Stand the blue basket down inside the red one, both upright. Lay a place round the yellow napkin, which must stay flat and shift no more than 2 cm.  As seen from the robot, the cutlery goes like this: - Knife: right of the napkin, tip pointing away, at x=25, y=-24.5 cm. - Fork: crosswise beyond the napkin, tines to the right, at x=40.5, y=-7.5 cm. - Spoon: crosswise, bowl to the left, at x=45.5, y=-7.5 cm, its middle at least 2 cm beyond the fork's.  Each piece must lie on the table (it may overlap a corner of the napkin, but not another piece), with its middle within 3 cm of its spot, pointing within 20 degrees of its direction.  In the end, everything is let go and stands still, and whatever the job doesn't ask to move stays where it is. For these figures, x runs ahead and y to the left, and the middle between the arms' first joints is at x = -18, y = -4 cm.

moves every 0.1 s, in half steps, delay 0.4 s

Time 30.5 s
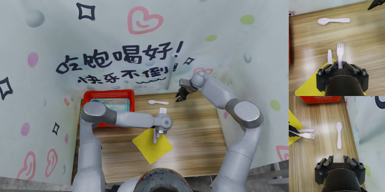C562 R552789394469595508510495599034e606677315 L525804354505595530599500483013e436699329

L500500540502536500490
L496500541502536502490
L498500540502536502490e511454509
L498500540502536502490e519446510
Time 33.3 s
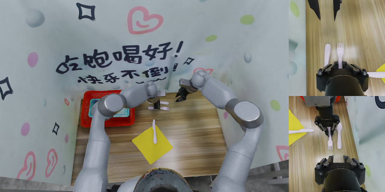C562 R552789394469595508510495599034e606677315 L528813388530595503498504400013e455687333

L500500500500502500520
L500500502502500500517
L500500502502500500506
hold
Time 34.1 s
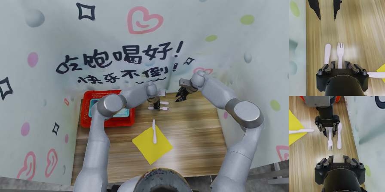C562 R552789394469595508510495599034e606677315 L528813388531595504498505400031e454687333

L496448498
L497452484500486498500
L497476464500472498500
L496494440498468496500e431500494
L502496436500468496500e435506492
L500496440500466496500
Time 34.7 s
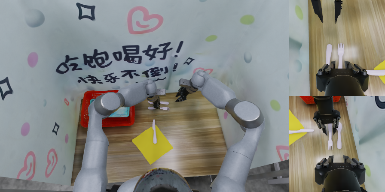C562 R552789394469595508510495599034e606677315 L526805389531595507503506400032e449683333

L502500436500466496500
L498498440499466494500
L498498438499468494500e473496494
L498498440500466496500e490484497
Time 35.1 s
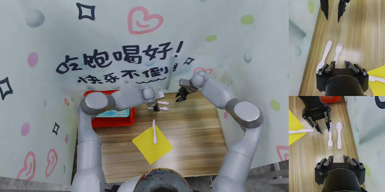C562 R552789394469595508510495599034e606677315 L524804381530594515526507404032e438681332

L493498444500468500500
L495500442500468498500
L497500446500466496500
L497500442500466496500e502500500
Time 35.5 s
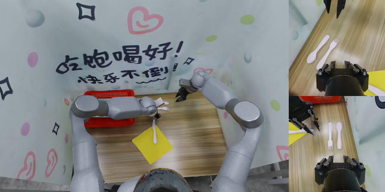C562 R552789394469595508510495599034e606677315 L524803371528593523551506414032e429684330

L497500444500466496500e506500501
L493500446502466498500
L493502444500466496500
L497500442500466496500
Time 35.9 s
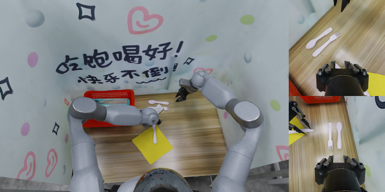C562 R552789394469595508510495599034e606677315 L522803361522592532575505434032e427687329

L495500446500466496500
L497502444500466496500
L495502446500464498500e514546497
L499500448500468498500e518540498
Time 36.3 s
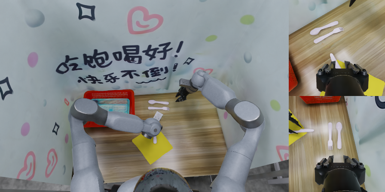C562 R552789394469595508510495599034e606677315 L519803352514591539590504456032e428690329

L500502454500474496500
L499500464500480496500
L498502478500490498500
L501500484500492500500e521486508
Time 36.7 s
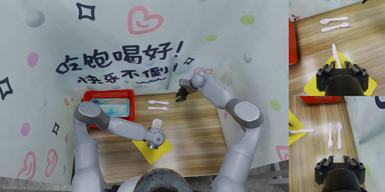C562 R552789394469595508510495599034e606677315 L518803342506590542598503481032e430697328

L499500484500488500500e527480510
L499500484500490500500
L494502482500490500500
L496502480500490500500
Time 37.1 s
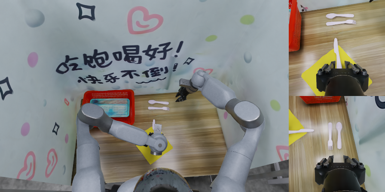C562 R552789394469595508510495599034e606677315 L518803338503590543600501491032e433700328

L498502480500490500500e523490506
L499502488500494500500e519482506
hold
L496502498
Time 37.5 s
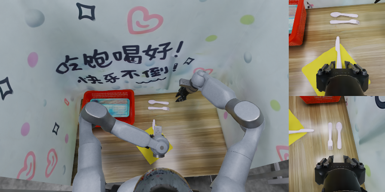C562 R552789394469595508510495599034e606677315 L517803336500590544600500500032e436698329

hold
hold
hold
hold
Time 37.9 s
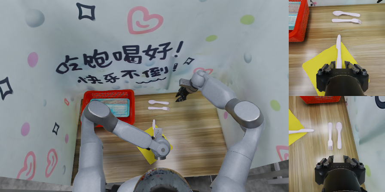C562 R552789394469595508510495599034e606677315 L517803334499590544600500504032e439697330

hold
L500506502
L498510504
L497514506
L497516506
L497516508
L497514508e502496502
L497514508e502496502
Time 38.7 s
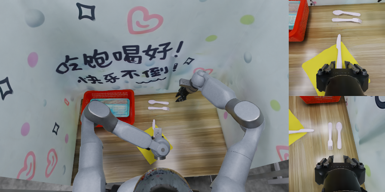C562 R552789394469595508510495599034e606677315 L517804334499590543600500503032e439697330

L497512510
L497514510
L497516508500502500500
L497516508
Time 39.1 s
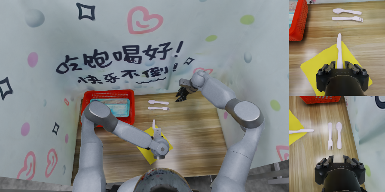C562 R552789394469595508510495599034e606677315 L517807335499590543600500503032e439698330

L495512507
L497512506
L501514508
L501512506
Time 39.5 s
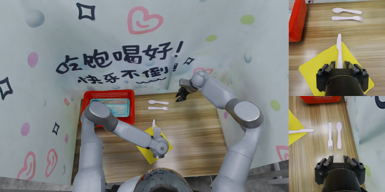C562 R552789394469595508510495599034e606677315 L516810337499590543600500502032e439698330

L500508504
L502508504
L502508504
L502506502
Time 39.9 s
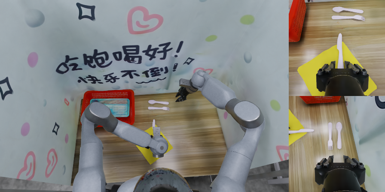C562 R552789394469595508510495599034e606677315 L516812338499590544600500503032e439699330

L500504500
L500504500
L500506500
L500506500
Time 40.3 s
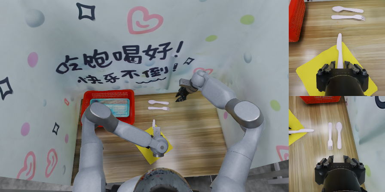C562 R552789394469595508510495599034e606677315 L516813338499590543600500503032e439700330

L500504500
L500506500
L500500500
L500500500
hold
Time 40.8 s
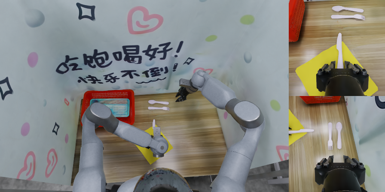C562 R552789394469595508510495599034e606677315 L516813338499590544600500503032e439700330

hold
hold
L500498500
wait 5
L500498500
hold
hold
hold
hold
L500498500500500500468
L500498500500500500468
L500498500500500500479
L500498500500500500484
L500500500500500500484
L500500500500500500484
L506464501
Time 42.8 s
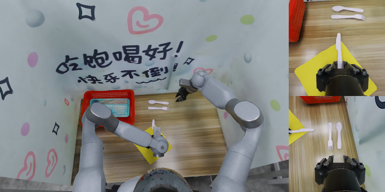C562 R552789394469595508510495599034e606677315 L516813338499590543600500503017e440700330

L512428501
L514444505
L506484499
L498504496
L498504496
L498504498
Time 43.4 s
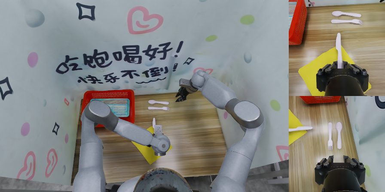C562 R552789394469595508510495599034e606677315 L519803339499590544600500503017e440696330

L498502498
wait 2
L528502499500504496490
L560504500501506494490
L568502502501506492490
L571500506499506492490
L571500508499506492490
L569498506501504492490
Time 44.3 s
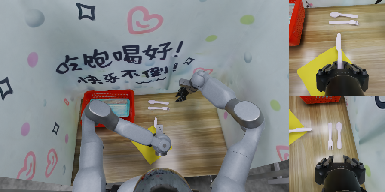C562 R552789394469595508510495599034e606677315 L523805338501590543600498500017e442696331

L567500506501504492490e530532493
L573502505501506492490e529538491
L567502504499506494490
L567500506499506494490
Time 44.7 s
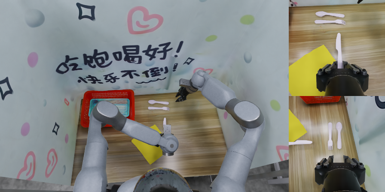C562 R552789394469595508510495599034e606677315 L537805338508590543600493496017e450700331

L567500508499504492490
L559502507499504492490e521536488
L539500506e509536487
L524512504
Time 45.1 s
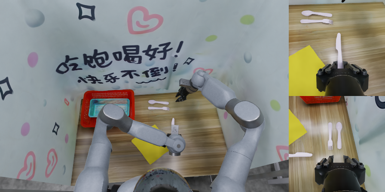C562 R552789394469595508510495599034e606677315 L549805338514590542599489491017e455705329

L522518504502502498490
L516520503
L510518503e499530488
L512514503500500498490e497534486
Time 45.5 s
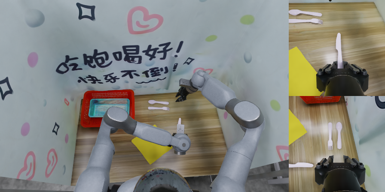C562 R552789394469595508510495599034e606677315 L559806339518589541598485489017e460710328

L510512501
L509508507
L511508505502502498490
L512508503e497524488
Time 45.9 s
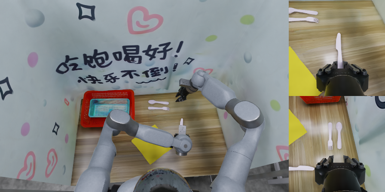C562 R552789394469595508510495599034e606677315 L563811338519589541598485487017e462714326

L506506501e497522490
hold
L500498504
hold
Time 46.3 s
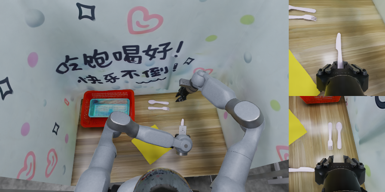C562 R552789394469595508510495599034e606677315 L564812339521588542598484487017e462717325

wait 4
L498500502500500500520
L498500500500500500520
L500500500500500500516
L502500500500500500505
hold
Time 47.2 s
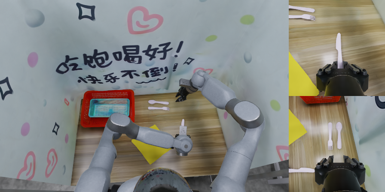C562 R552789394469595508510495599034e606677315 L565813339521588542598483487019e462719323

hold
hold
L500478496
L499454494
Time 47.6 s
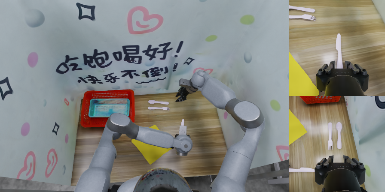C562 R552789394469595508510495599034e606677315 L565813339521588542598483487035e461719324

L489428487
L472418478e461478514
L461414469e455474512
L460412461
L478446476
L499480488
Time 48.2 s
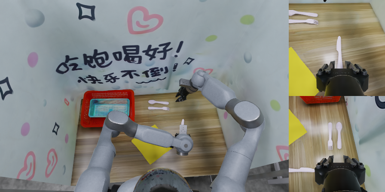C562 R552789394469595508510495599034e606677315 L560801337519589542598485488035e458715326

hold
hold
hold
hold
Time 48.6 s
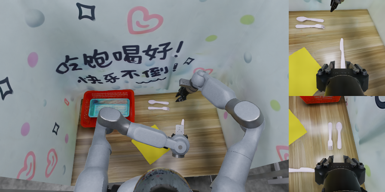C562 R552789394469595508510495599034e606677315 L555790333520588542598484487035e452711327

hold
hold
hold
hold
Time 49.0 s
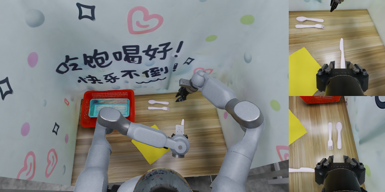C562 R552789394469595508510495599034e606677315 L555790333520588542598484487035e452711327

hold
hold
hold
hold
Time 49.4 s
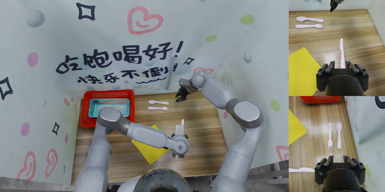C562 R552789394469595508510495599034e606677315 L555790333520588542598484487035e452711327

hold
hold
hold
hold
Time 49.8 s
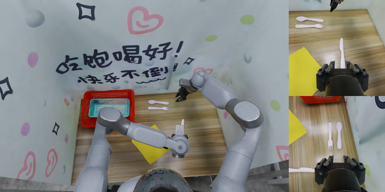C562 R552789394469595508510495599034e606677315 L555790333521588542598484487035e452711327

done
